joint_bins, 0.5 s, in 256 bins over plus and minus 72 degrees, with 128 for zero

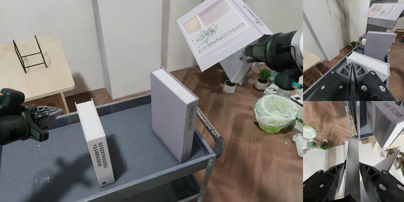R joints 69 -51 -81 -92 -24 -18 12, 597 -335 344, 79 2 -61, 11 98 18, 29. L joints 27 -56 -55 -57 -27 30 -58, 661 148 252, 52 -75 -41, -82 -57 0, 0. Camera 187 66 676, 70 -24 -67, -33 -94 0

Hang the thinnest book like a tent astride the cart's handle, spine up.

112 114 121 128 93 129 128 0 128 128 128 128 128 128 128 0
